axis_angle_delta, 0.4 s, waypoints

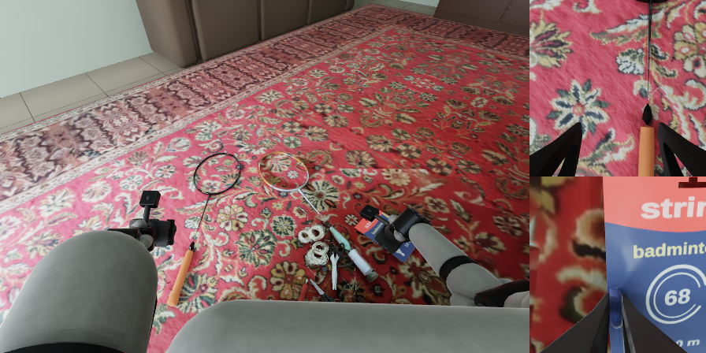R 501 -291 37, 21 3 -98, 69 -71 13, 9. L 466 377 148, 63 0 -77, -1 -100 0, 62. Base. Camera 62 55 795, 69 4 -72, 4 -100 -2

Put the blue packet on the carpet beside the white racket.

right position: 1.9 -1.9 13.6; rotation: 0.68 0.69 0.25 7.9; gripper: 0.4
left position: 0.0 0.0 0.0; rotation: 0.49 0.44 -0.75 0.1; gripper: 6.3
base: 0.0 0.0 0.0
